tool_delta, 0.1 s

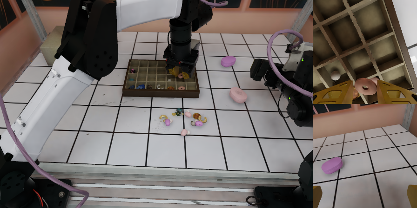R 358 367 501, 14 22 96, 98 11 -17, 93. L 79 411 527, 10 99 11, 90 -4 -43, 20. Camera 468, 0 72 69, 100 1 0

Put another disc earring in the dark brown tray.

R500500500500500500500 L514494496498505499499
